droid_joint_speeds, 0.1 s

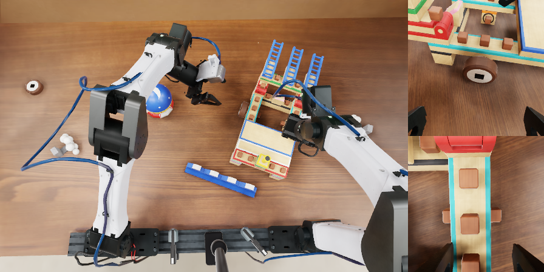R joints 2 87 45 -30 4 23, 304 -252 57, 31 -7 -95, -36 -93 -5, 48. L joints -18 140 115 -61 55 81, 416 -27 96, -21 -80 -56, -97 22 5, 76. Camera 61 29 780, 30 -1 -95, -2 -100 0

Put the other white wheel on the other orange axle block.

[-0.11, 0.13, 0.33, -0.37, -0.09, -0.09, 0.48, 0.24, 0.02, 0.26, -0.19, -0.16, -0.16, 0.17]
